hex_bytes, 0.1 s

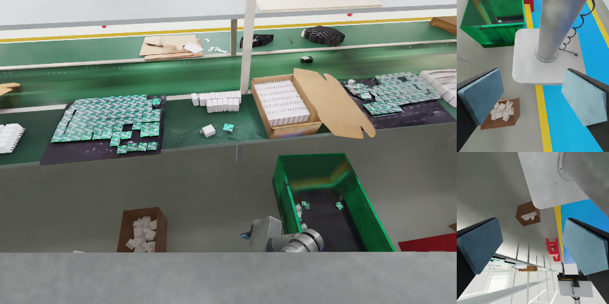R 52 752 159, -48 87 13, -26 -1 -97, 70. L -334 759 53, 61 79 0, 0 1 -100, 69. Base. Camera 851, 1 81 59, 100 -1 0

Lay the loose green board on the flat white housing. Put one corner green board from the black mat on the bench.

8008008008008008002988008008008008008002A383A800801
